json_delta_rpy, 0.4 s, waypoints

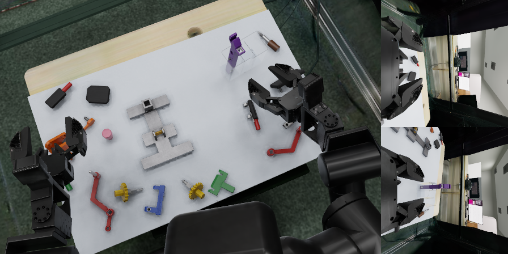R 433 -301 131, 90 18 -40, 20 -98 0, 57. L 485 234 240, 95 -13 -28, -14 -99 1, 82. Camera 131 40 1046, 25 -12 -96, -39 -92 1

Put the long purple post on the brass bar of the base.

{"right": {"position": {"x": 44.3, "y": 27.7, "z": 24.9}, "rotation": {"roll": 1.4, "pitch": -8.7, "yaw": -1.6}, "grip": 0.68}}
